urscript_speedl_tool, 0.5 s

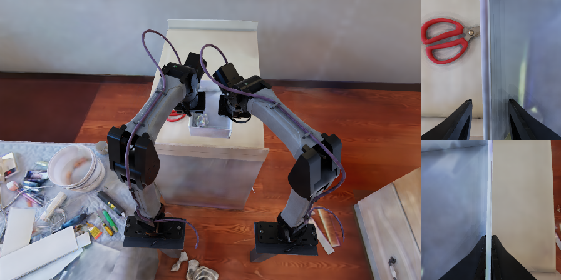R 77 641 524, -1 87 49, 99 6 -9, 3. L -64 650 534, 4 95 32, 100 -3 -4, 36. Camera 1071, 0 85 53, 100 0 0

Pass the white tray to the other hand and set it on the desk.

speedl(in_tool([-0.003, -0.005, -0.001, -0.01, 0.00, -0.01]), a=5) # right
rq_move(255) # right
speedl(in_tool([0.027, -0.004, -0.071, 0.00, 0.09, -0.01]), a=5) # left
rq_move(152) # left
